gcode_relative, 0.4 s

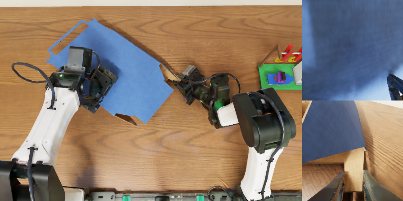R 424 -62 20, 59 72 -35, 77 -64 -3, 24. L 345 179 121, 30 -25 -92, 72 -57 39, 86. Camera 53 36 883, 32 0 -95, 0 -100 0

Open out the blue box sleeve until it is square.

T1 G91 G1 X0.1 Y0.1 Z0.5 A-0.1 B0.2 C0.1 S0.0
T2 G91 G1 X4.1 Y0.6 Z-4.0 A0.9 B1.0 C-1.4 S83.6
